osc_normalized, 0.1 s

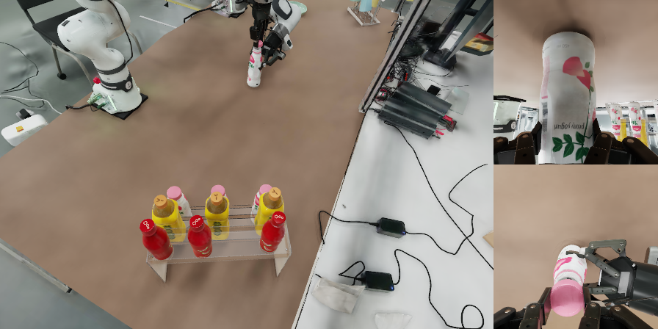R 442 -98 224, 0 0 -100, 5 100 0, 39. L 440 -100 107, -17 -89 -42, 98 -18 -1, 55. Camera 855 -1139 868, -21 54 -82, 89 44 6

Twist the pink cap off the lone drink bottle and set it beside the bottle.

[-0.001, -0.052, 0.010, 0.000, 0.000, 0.000, 1.00, 0.000, 0.000, 0.000, 0.000, 0.000, 0.000, -0.99]
